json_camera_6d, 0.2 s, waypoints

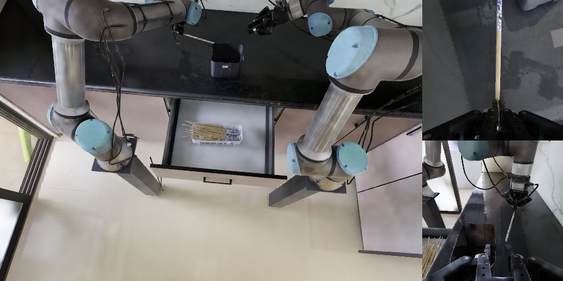R 170 -482 1092, -83 18 53, 3 -93 36, 26. L -148 -539 1258, -2 36 93, -36 87 -35, 4. Camera 1054, 2 -36 -93
{"right": {"position": [0.170, -0.482, 1.092], "rotation": [-0.557, -0.318, -0.767, 0.033, -0.932, 0.362], "gripper": 0.026}, "left": {"position": [-0.148, -0.539, 1.258], "rotation": [0.932, 0.343, -0.116, -0.361, 0.866, -0.346], "gripper": 0.004}}

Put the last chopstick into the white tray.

{"right": {"position": [0.170, -0.482, 1.092], "rotation": [-0.556, -0.315, -0.769, 0.030, -0.933, 0.360], "gripper": 0.026}, "left": {"position": [-0.091, -0.549, 1.158], "rotation": [0.960, 0.198, -0.199, -0.226, 0.965, -0.130], "gripper": 0.000}}
